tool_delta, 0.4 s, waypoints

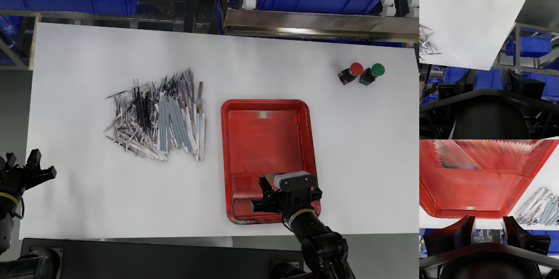R 256 730 68, -14 75 64, -98 -3 -18, 37. L -316 734 114, -9 66 74, -98 7 -18, 39. Camera 863, 13 97 22, 99 -14 0

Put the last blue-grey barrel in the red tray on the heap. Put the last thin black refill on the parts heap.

R525488506503500497501 L514512500496495506501
